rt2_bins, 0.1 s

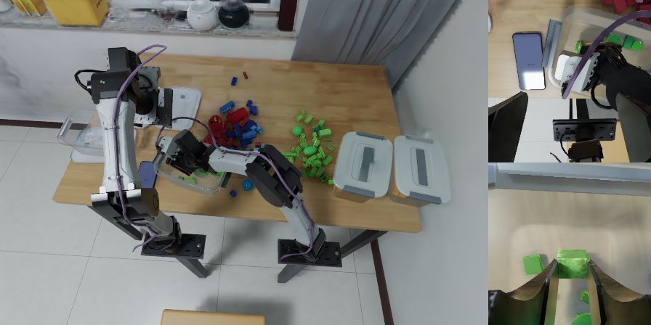R 282 242 57, 28 69 -66, 96 -26 14, 27. L 281 270 309, 49 -2 -87, -2 -100 1, 86. Camera -197 -21 930, 50 3 -87, 6 -100 0

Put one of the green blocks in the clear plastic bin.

0 128 127 128 127 128 128 255 128 128 128 128 128 128 0
